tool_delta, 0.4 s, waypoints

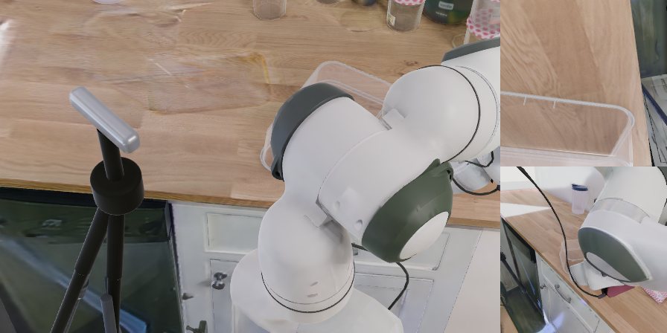R 276 1087 914, -68 67 31, -38 5 -93, 39. Camera 1235, 0 78 63, 100 0 0

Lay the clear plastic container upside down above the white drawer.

R506507499494501503501
